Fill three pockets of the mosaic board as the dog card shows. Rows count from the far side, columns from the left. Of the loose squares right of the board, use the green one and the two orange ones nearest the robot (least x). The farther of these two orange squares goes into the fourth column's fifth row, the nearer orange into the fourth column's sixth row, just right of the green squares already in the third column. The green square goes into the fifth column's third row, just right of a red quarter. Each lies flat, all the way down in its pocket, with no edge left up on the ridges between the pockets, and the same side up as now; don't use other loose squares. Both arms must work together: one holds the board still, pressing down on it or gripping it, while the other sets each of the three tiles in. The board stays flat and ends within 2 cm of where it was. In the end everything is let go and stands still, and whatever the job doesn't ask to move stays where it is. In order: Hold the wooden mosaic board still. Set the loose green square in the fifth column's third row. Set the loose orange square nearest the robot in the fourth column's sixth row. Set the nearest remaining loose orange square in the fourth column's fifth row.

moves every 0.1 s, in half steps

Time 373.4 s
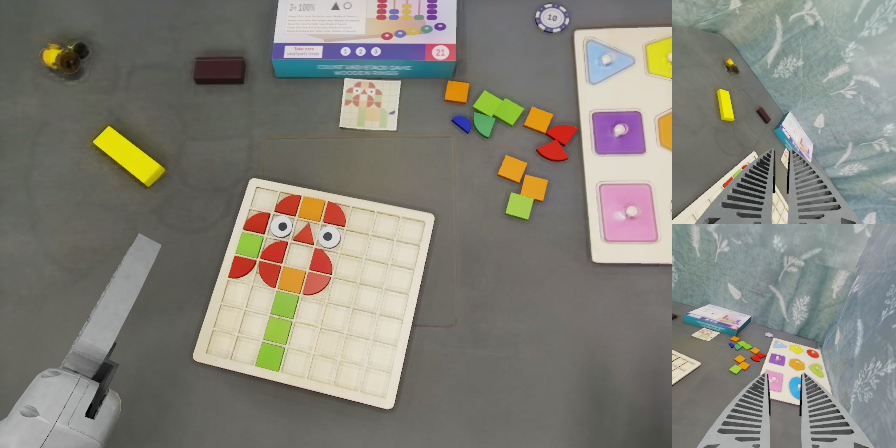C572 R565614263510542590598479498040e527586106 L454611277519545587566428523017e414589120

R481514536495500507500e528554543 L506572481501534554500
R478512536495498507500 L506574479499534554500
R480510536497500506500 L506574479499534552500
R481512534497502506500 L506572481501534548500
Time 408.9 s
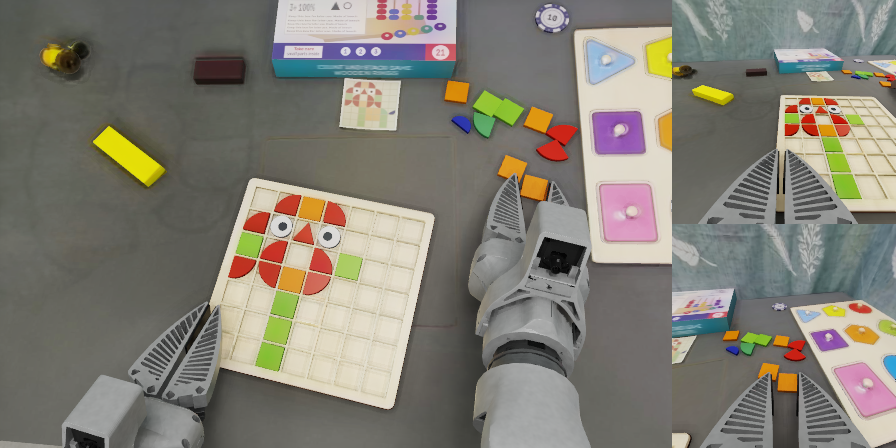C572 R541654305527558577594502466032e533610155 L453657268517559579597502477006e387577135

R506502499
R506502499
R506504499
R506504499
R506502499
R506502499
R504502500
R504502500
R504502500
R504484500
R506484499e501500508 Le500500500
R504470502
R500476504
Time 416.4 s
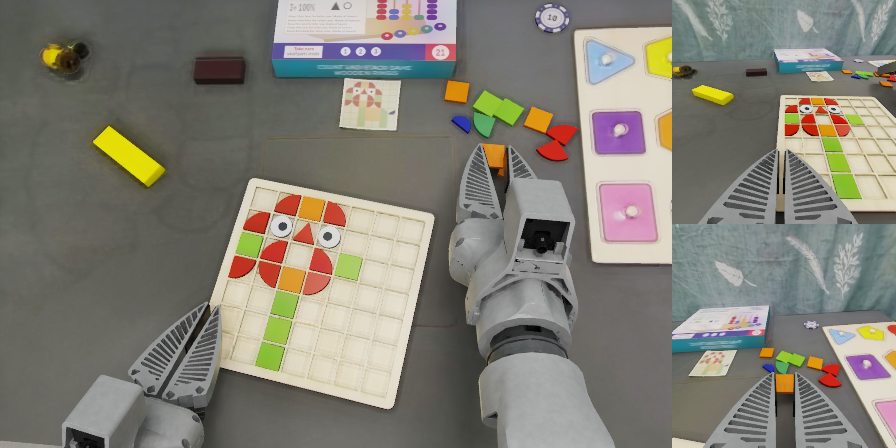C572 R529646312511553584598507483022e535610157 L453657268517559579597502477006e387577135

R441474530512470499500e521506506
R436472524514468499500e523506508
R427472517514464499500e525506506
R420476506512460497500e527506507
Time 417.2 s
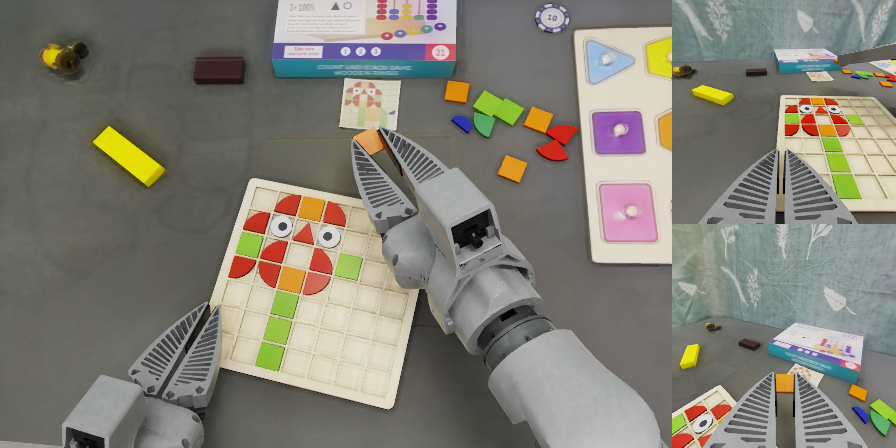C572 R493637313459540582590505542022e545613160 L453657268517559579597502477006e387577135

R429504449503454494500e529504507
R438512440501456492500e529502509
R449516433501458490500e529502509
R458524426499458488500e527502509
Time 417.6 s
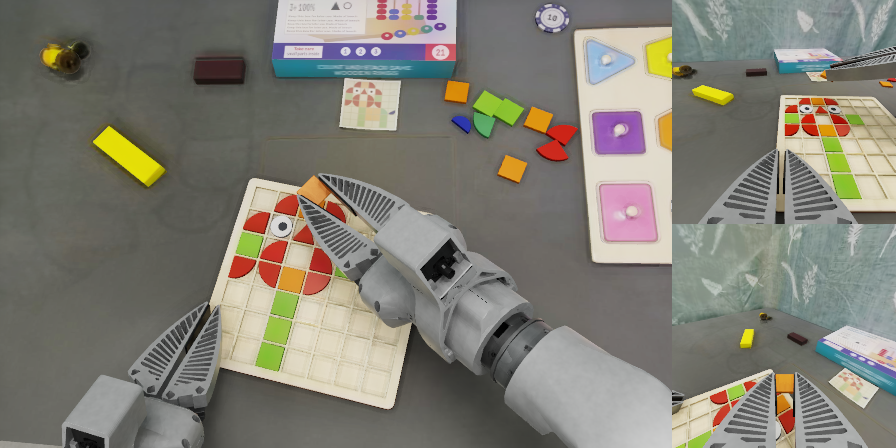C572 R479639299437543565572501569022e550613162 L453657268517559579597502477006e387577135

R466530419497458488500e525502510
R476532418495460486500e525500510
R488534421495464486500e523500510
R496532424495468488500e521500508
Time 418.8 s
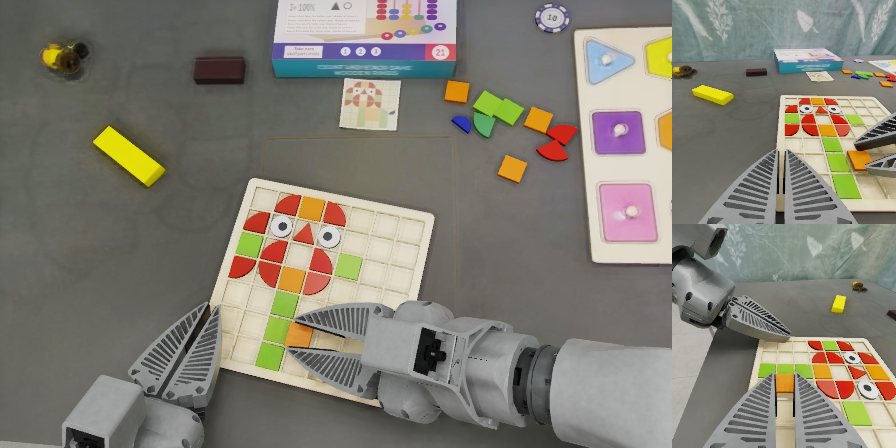C572 R473651265422558524531502595022e559613165 L453657268517559579597502477006e387577135

R504504502
R504504502
R504504502
R504504502
R504504500
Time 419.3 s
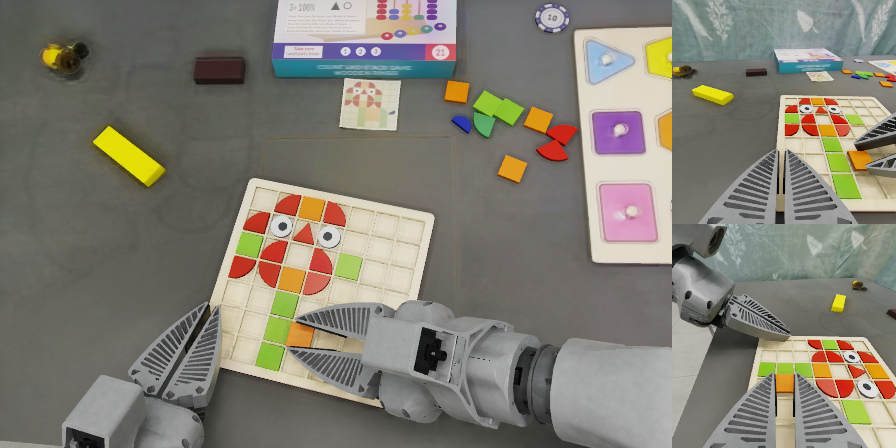C572 R474651265423559524531501595022e559613165 L453657268517559579597502477006e387577135

R502502500
hold
R502502500e500500500
R502506500e500500496
R502506500e499500494
R502504500e499500494
hold
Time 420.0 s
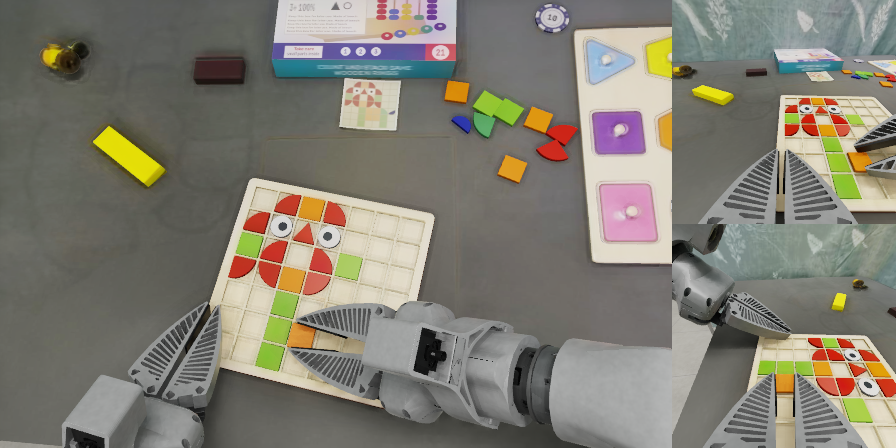C572 R474652265423559524531501595022e559613165 L453657268517559579597502477006e387577135

hold
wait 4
Re500500496
R500500502500504500500e499500494
Re499500492
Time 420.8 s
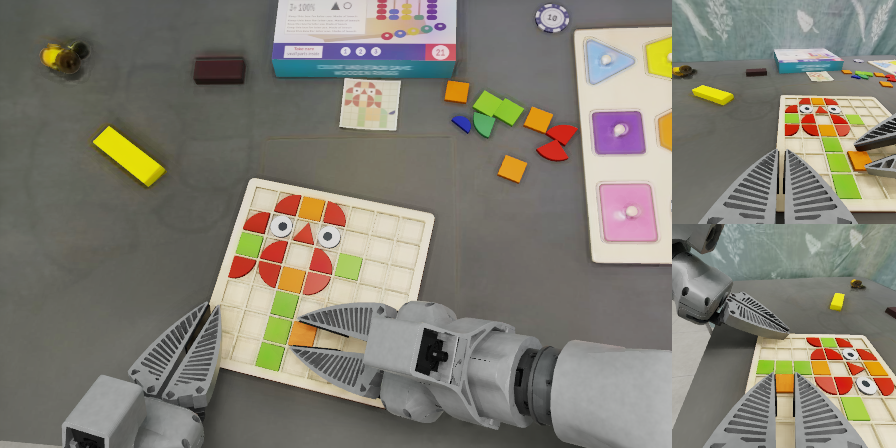C572 R474652266423559525532501595022e558613164 L453657268517559579597502477006e387577135

Re500500496
hold
hold
hold
hold
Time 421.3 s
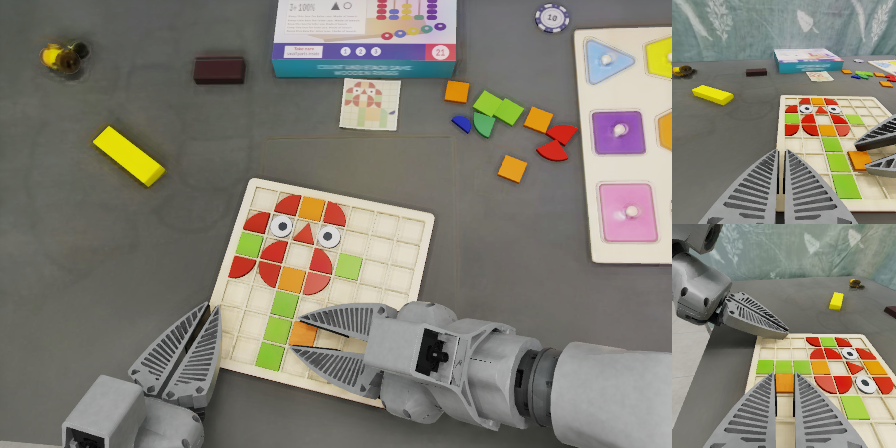C572 R474652266423559525532501595022e558613164 L453657268517559579597502477006e387577135

hold
hold
Re500500498
R498502496e500500498
Re500500496
Re500500498
hold
hold
hold
hold
Re500500500
R502500502e500500500
R502498502e500500500
Re500500500
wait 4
Re500500500
Re500500502
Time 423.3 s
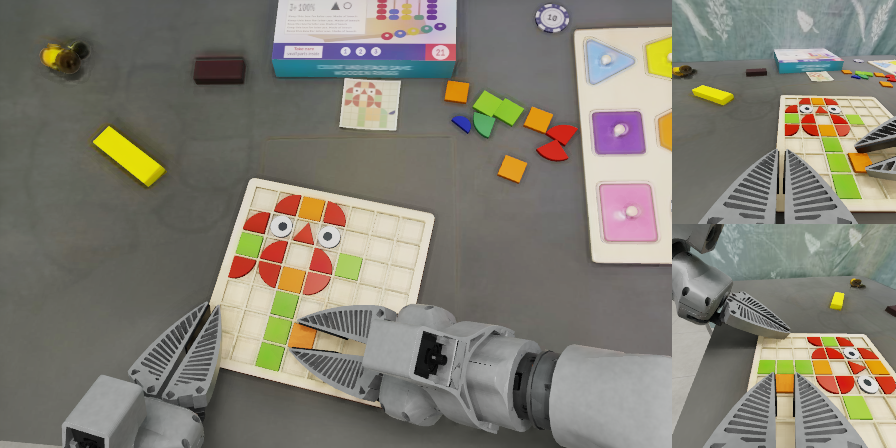C572 R474652265423559525532501595022e558613163 L453657268517559579597502477006e387577135

Re502500502
Re502500502
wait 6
Re500500500
R498500500e498500500
Re498500500
Re498500500
hold
hold
hold
hold
R500502500500500500514
R500500500500500500514
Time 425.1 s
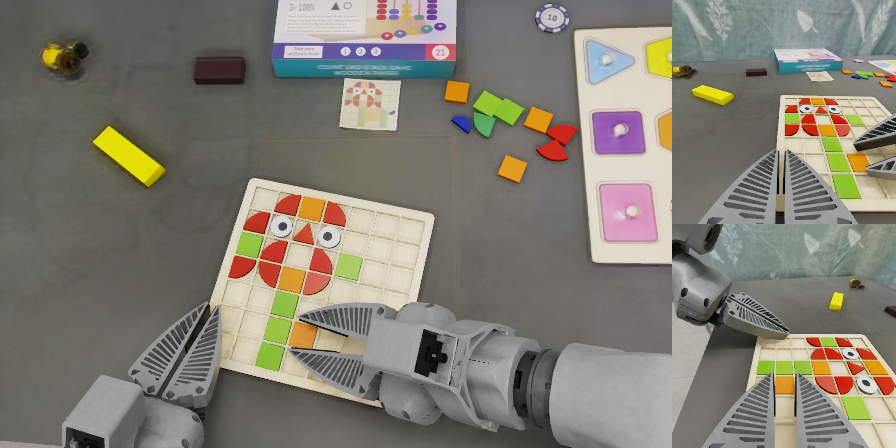C572 R474652266423559525533502595029e558613164 L453657268517559579597502477006e387577135

R500500500500500500509
hold
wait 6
R500494500e502500502
R500482500e502500504
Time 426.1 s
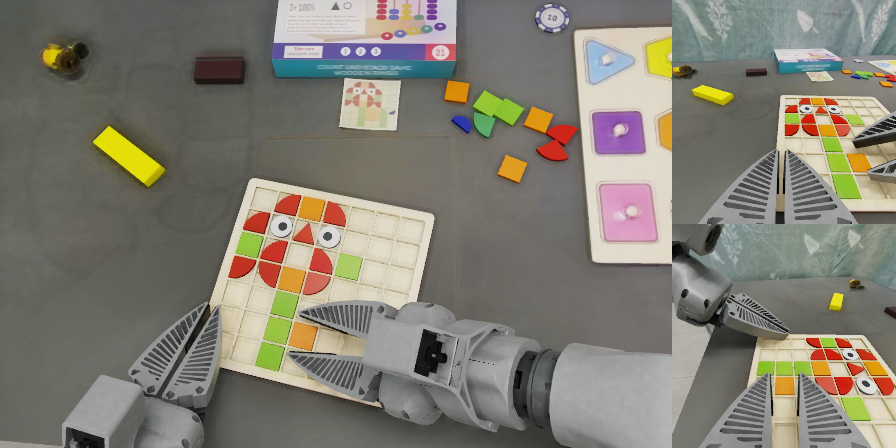C572 R474651266423559525533502595034e558613164 L453657268517559579597502477006e387577135

R500478500e503500506
R502488500e502500504
hold
hold
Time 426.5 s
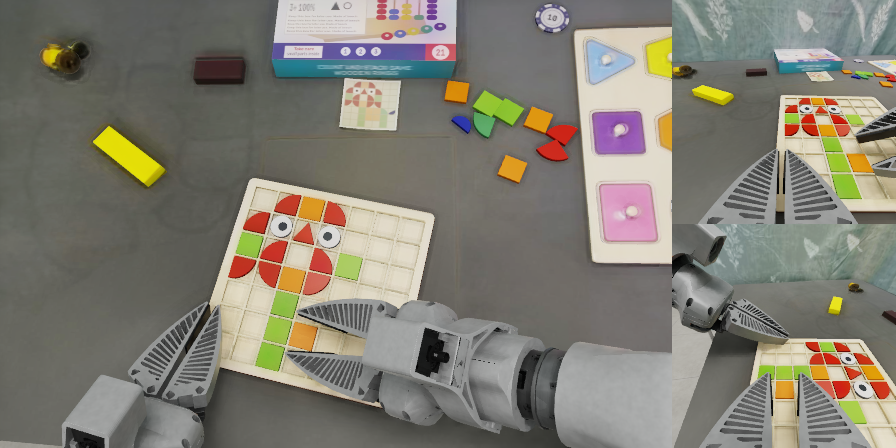C572 R474649266423558525532502595034e558613164 L453657268517559579597502477006e387577135

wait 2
R500500504e500500500
R497496512502504502500e498500500
R494492525504508504500e496500498
R489486533505512506500e494500499
R488482541505514508500e490500499
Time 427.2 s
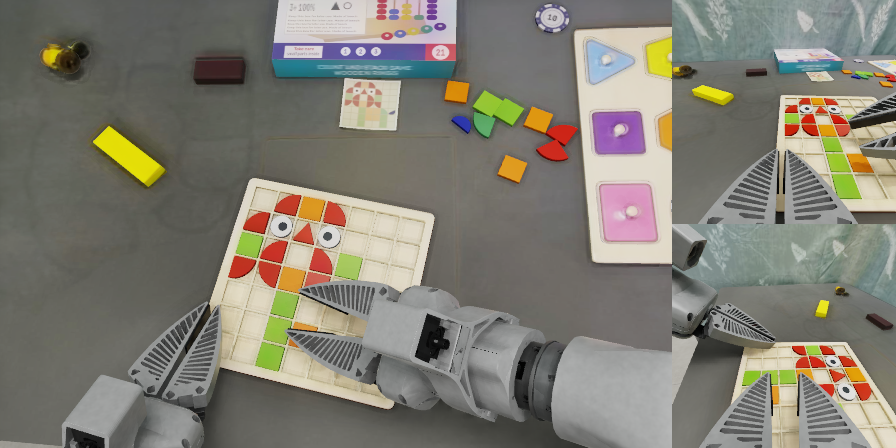C572 R474647272424556533539499592034e558613164 L453657268517559579597502477006e387577135

R489480551505518510500e488500499
R492476561507522511500e486500497
R497476569507526511500e484500498
R501474572505530512500e482500498
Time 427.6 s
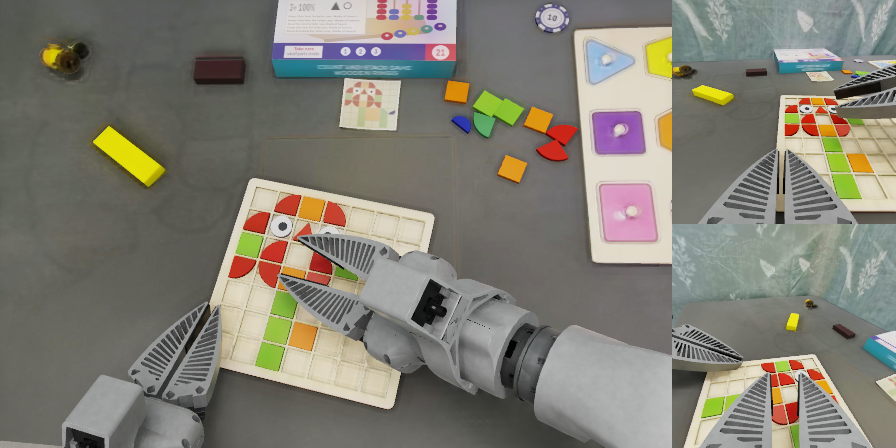C572 R474642286428549549554497584034e555613164 L453657268517559579597502477006e387577135

R508474576505532512500e482500500
R514476575505532512500e480500498
R521478574503536510500e478500498
R529482573501538510500e478500498
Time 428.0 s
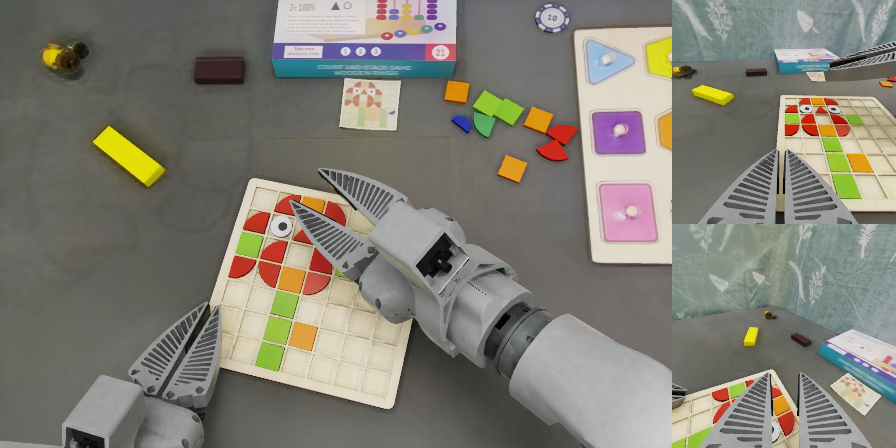C572 R480637303440542568574498567034e551613164 L453657268517559579597502477006e387577135

R537484569501538512500e478498498
R547490564501540510500e478498496
R554496557499540508500e478498496
R559502546495540509500e476498498
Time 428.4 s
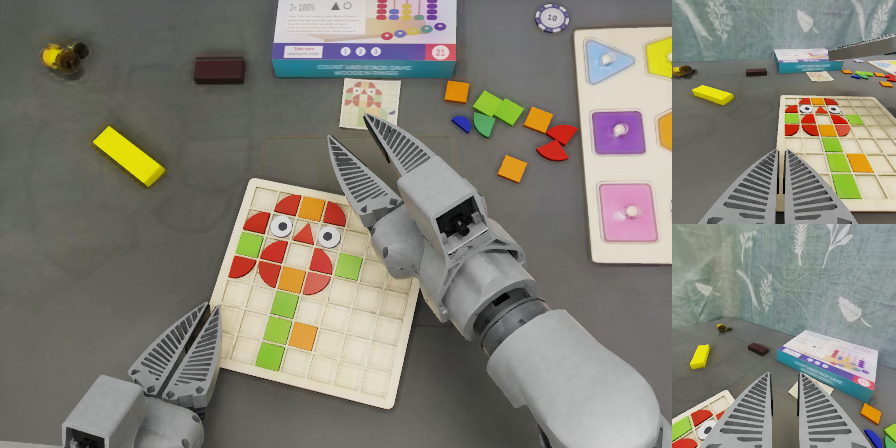C572 R492634317460539583590502543034e547613164 L453657268517559579597502477006e387577135

R564510538493540507500e476498498
R565516528493540507500e476496496
R566522518490538505500e478496496
R565528508490538503500e478496496
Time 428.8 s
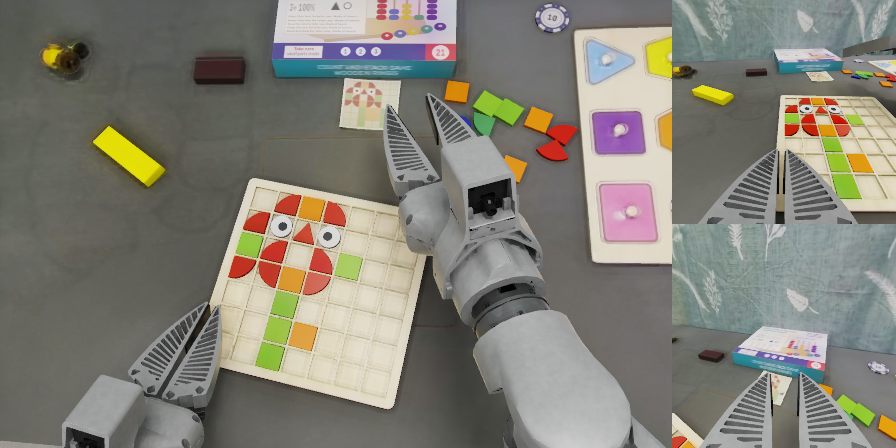C572 R508637322484542589599506515034e543612164 L453657268517559579597502477006e387577135

R564530498488536503500e478496496
R559532490488534503500e480496496
R559532482488532501500e482496498
R552534477488528499500e482496498
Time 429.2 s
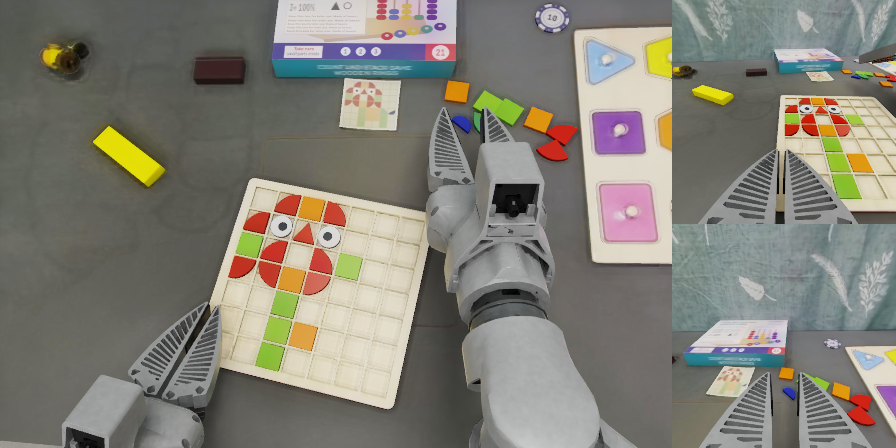C572 R523642321506548587599506489034e539611164 L453657268517559579597502477006e387577135

R545534471486526499500e482496498
R539532468486524499500e482496500
R533526469488520499500e486496497
R527524471490518499500e488496497
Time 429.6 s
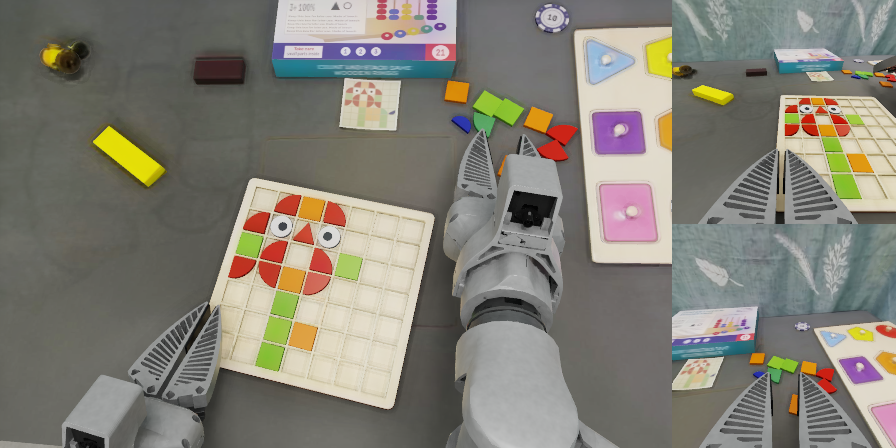C572 R532646315520554582597504474034e536611164 L453657268517559579597502477006e387577135

R521522472490514501500e490498497
R514518477492512501500e492498497
R510514481494508501500e494498497
R503510488e496498496
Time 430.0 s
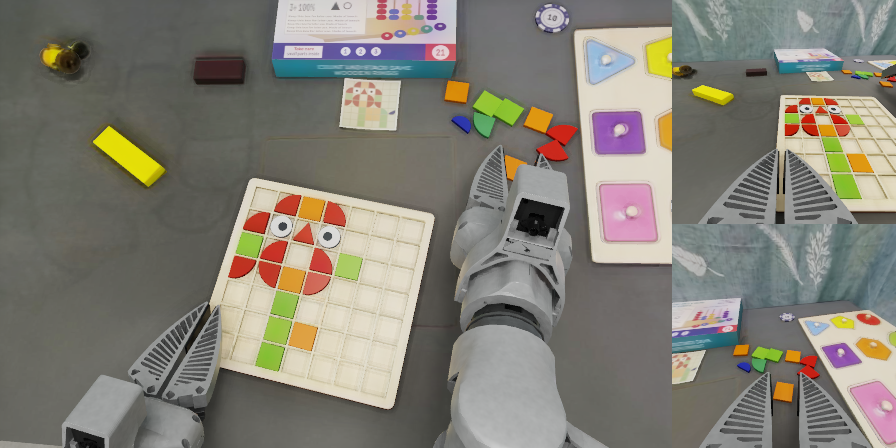C572 R537649311528558577594501465034e535610164 L453657268517559579597502477006e387577135

R497508492e498500498
R498506496
R498504498
R498504498
R498504498
R498504498
R500504498
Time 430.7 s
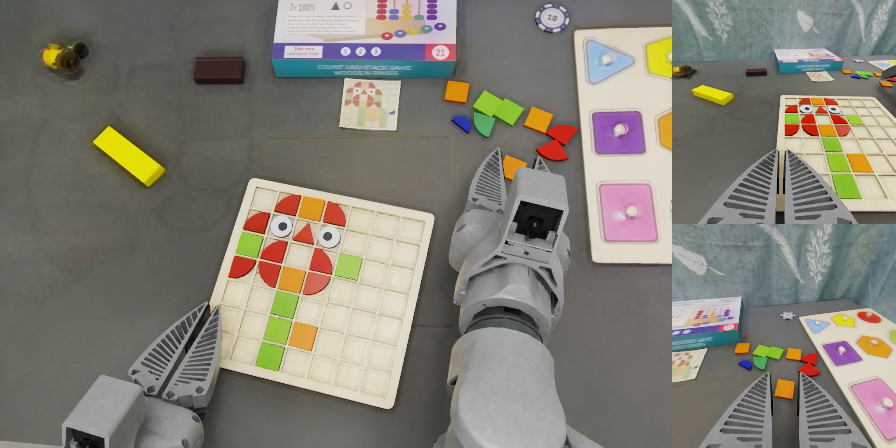C572 R536650310527558577594502465034e535610164 L453657268517559579597502477006e387577135

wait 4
R500510502e498500502
R503526506e504500504
R505526510e506502503
R507512507e504502504
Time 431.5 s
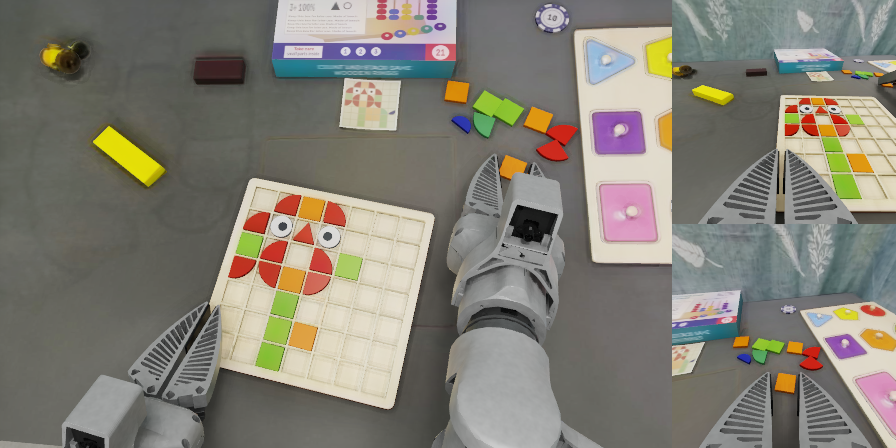C572 R536654310527559576594502465034e535610163 L453657268517559579597502477006e387577135

R507506507
R505504506
R505508508
R505504506e503500506
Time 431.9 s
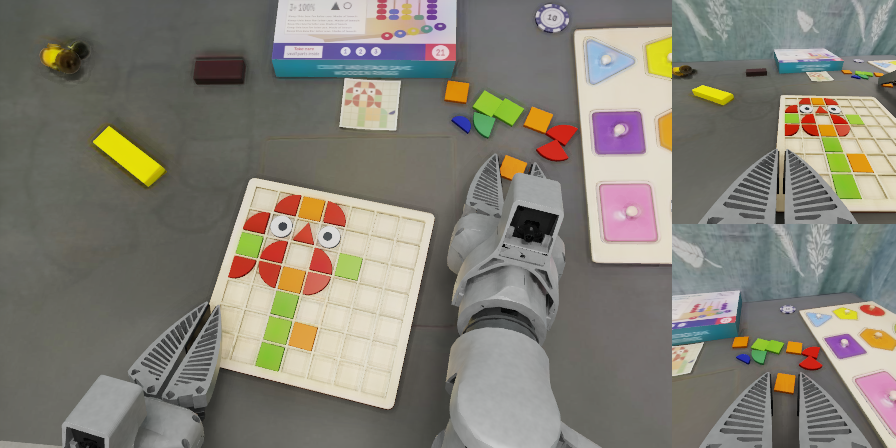C572 R536654310527559576594502465034e535610163 L453656268517559579597502477006e387577135

R503504506
R503508510
R503504508
R502504502
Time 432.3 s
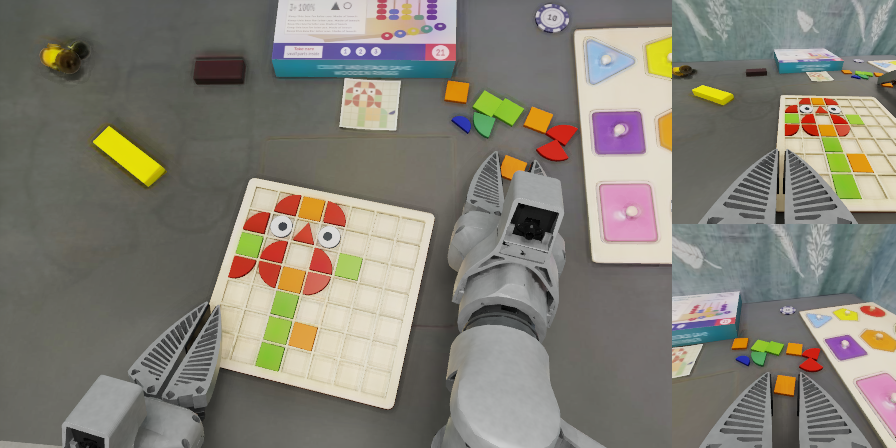C572 R536654311527559576594502465034e535610164 L453657268517559579597502477006e387577135

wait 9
R502504500500500498495
R502504500500500498495
R500504500500500498494
R498504500500500498494
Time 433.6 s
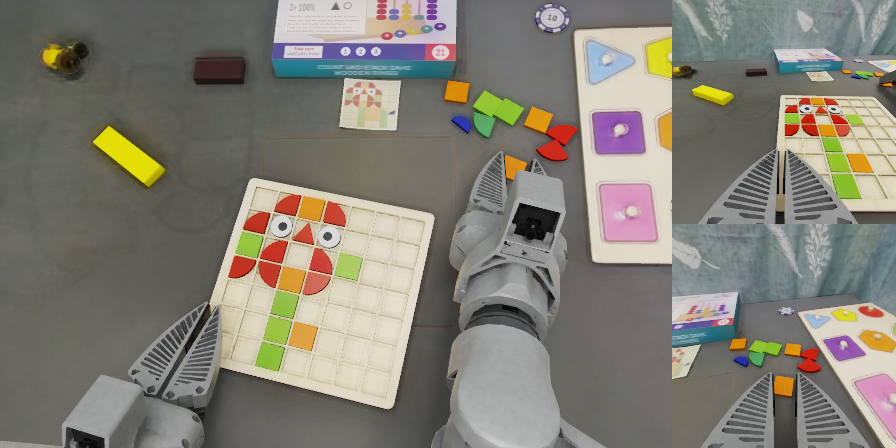C572 R537654311528558576593502464026e535610164 L453656268517559579597502477006e387577135

R498504500498500498494
R494500499498498500494
R494500499500498500494
R494500499500498500495
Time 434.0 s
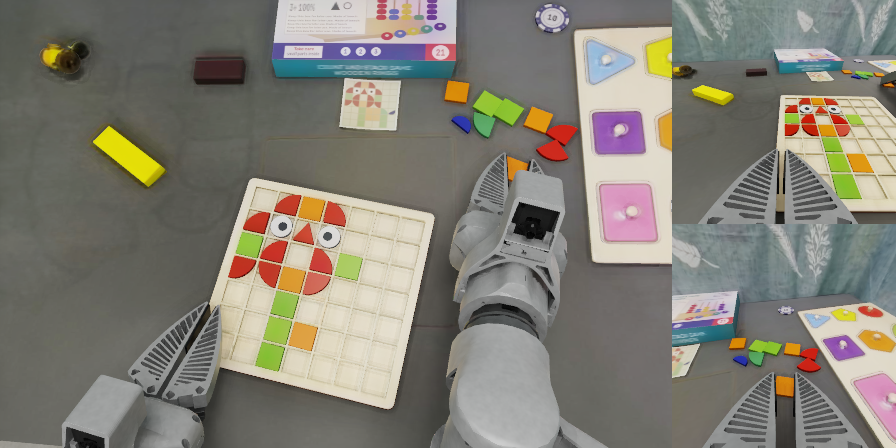C572 R537654311528559576593501464023e535610164 L453656268517559579597502477006e387577135

R496500500500500500495
R496500500500500500507
hold
hold
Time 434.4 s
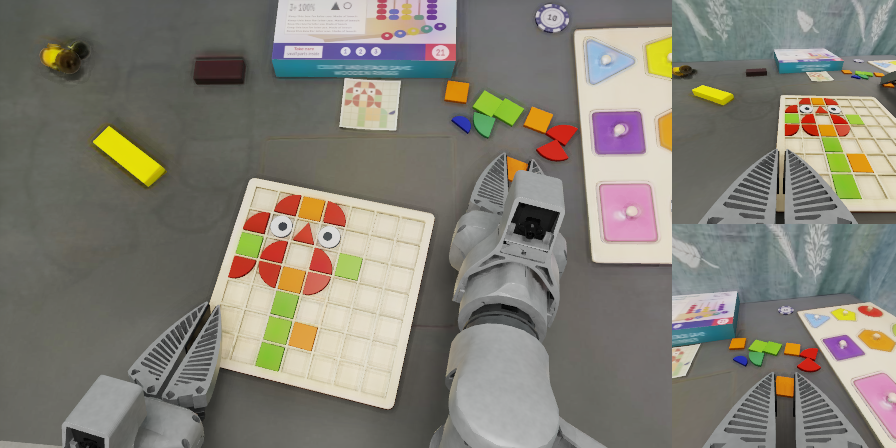C572 R537654311528559576593502464023e535610164 L453656268517559579597502477006e387577135

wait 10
R496492500e500500502
R496480502e498500504
R496474502e497498506
R496478504e498500504
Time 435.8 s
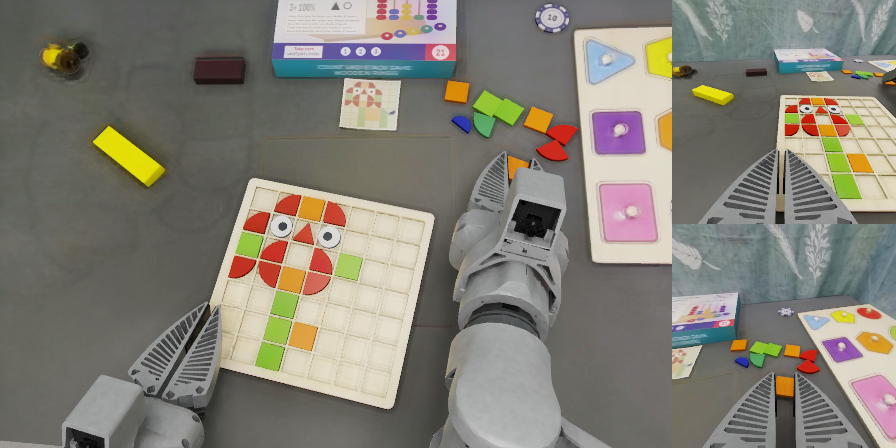C572 R537652311528559576593501464023e535610164 L453656268517559579597502477006e387577135

R498488504
R498492504
R498494504
R498494504
R498494502
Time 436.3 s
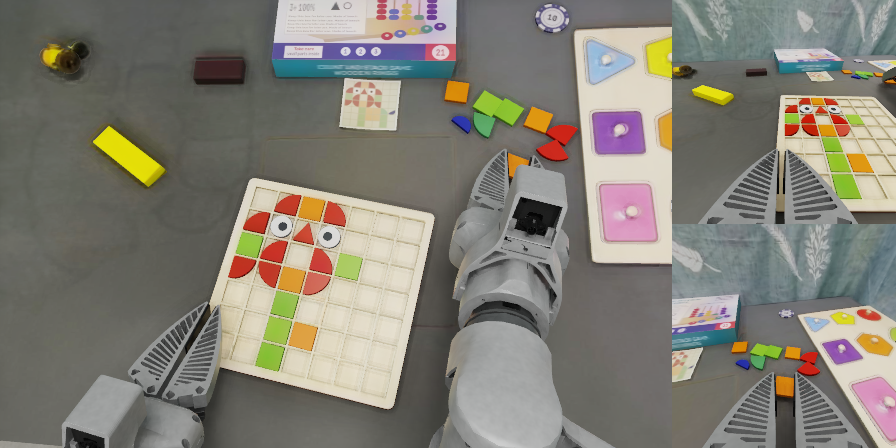C572 R537651311528559576593501464023e535610165 L453656268517559579597502477006e387577135

hold
hold
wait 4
R498500502e502500500
R493498509502496500500e504502502
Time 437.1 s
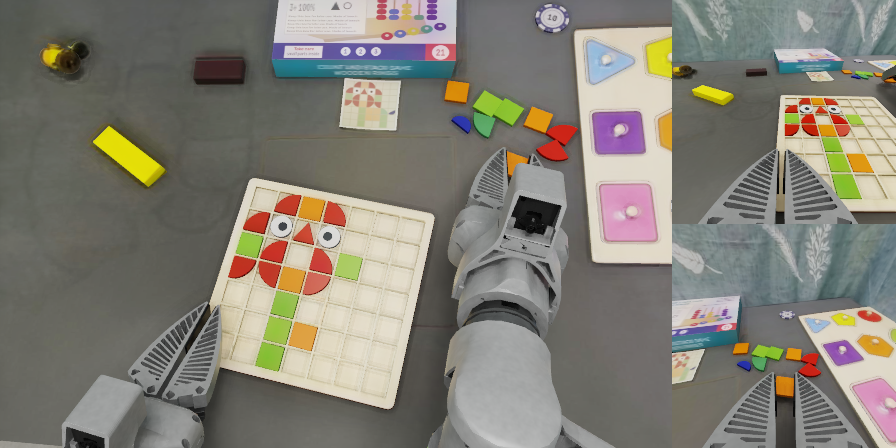C572 R536651311527559576594502465023e535610165 L453656268517559579597502477006e387577135

R485494516504492502500e508502501
R480488522506488501500e510502503
R475482531510486501500e511502505
R467478535512482501500e513504507
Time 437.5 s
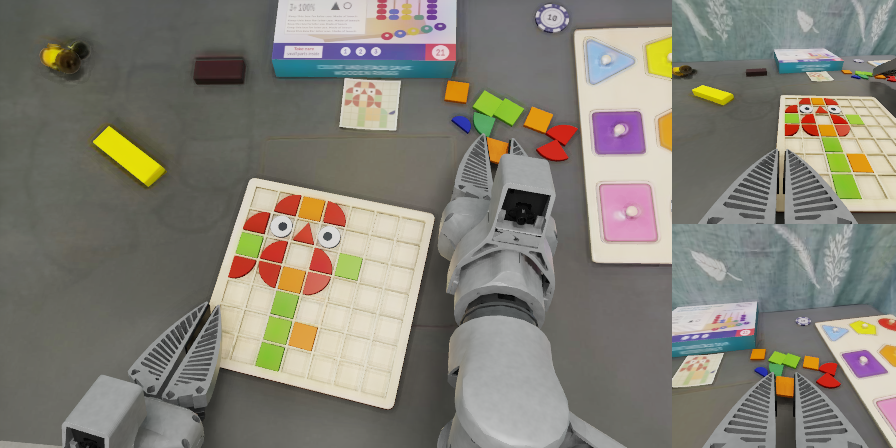C572 R530649316519555581597505475023e537611166 L453656268517559579597502477006e387577135

R458476538512478501500e517504510
R450474539512476503500e519504512
R443470538514472503500e520504514
R437468532514470501500e521504512
